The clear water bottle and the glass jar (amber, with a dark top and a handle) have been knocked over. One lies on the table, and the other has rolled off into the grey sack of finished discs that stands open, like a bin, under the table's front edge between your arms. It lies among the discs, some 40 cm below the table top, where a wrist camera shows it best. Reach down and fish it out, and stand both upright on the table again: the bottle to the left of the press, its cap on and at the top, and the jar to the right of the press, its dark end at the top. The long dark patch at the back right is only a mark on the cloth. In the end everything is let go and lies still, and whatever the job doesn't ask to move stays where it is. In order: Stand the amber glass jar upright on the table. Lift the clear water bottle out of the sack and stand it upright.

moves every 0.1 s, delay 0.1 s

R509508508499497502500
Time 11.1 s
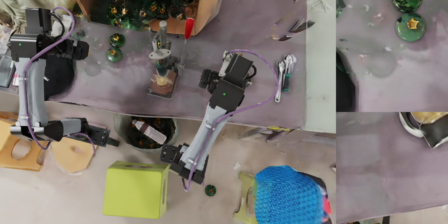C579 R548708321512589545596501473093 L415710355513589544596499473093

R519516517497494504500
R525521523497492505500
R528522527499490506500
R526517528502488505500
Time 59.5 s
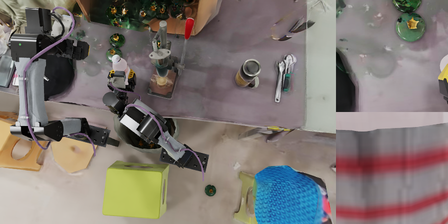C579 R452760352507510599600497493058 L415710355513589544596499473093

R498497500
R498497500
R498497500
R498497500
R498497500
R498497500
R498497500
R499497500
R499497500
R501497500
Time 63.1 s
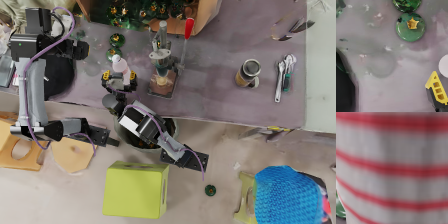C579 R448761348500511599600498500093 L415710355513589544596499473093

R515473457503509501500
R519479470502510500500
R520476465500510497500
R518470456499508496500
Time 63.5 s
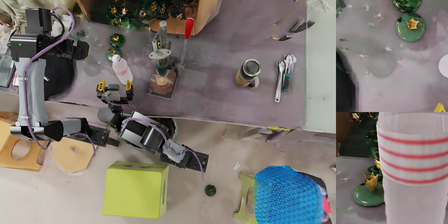C579 R446754336499508600600502501093 L415710355513589544596499473093

R517474462499508496500
R519485477500508496500
R523503493499510492500
R524509499498510491500
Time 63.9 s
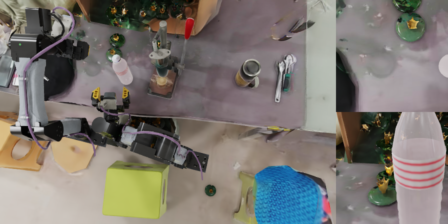C579 R444744326497507600600506503093 L415710355513589544596499473093

R523508499499509492500
R521506499499508493500
R521505499500508494500
R521504499500508494500
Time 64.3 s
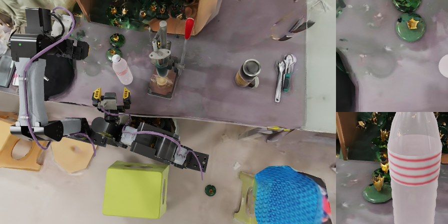C579 R444745326498508600600504502093 L415710355513589544596499473093

R521504499500508494500
R521504499500508494500
R521505499500508494500
R521504499500508494500
R518503499500507495500
R516501500500507496500
R515501500500506496500
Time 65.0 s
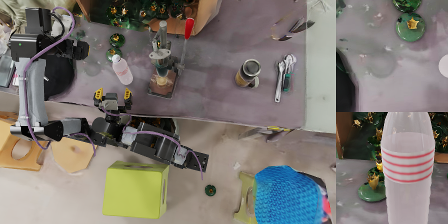C579 R446746326500508600600503500093 L415710355513589544596499473093

R515501500500506496500
R514501500500506496500
R514501500500506496500
R514501500500506496500
R514501500500506496500
R514501500500506496500
R512501499500505497500
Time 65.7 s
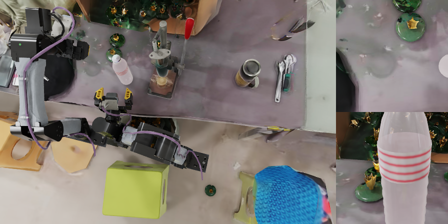C579 R447746326502508600600501498093 L415710355513589544596499473093

R509500499500503498500
R505498499
R503497499
R502497499
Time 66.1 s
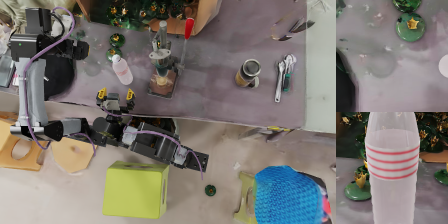C579 R449747326505508600600498495093 L415710355513589544596499473093

R502496500
R502496500
R502497499
R502496499
R502496499
R501496499
R501496499
R501496500
R501496499
R501496499
R501496499
R501496499
R501496499
R501497499
R501498500
hold
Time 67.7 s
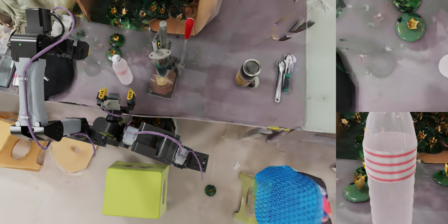C579 R450746326506508600600499495093 L415710355513589544596499473093

hold
hold
hold
hold
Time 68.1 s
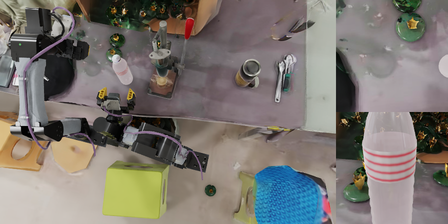C579 R450746326506508600600499495093 L415710355513589544596499473093

done
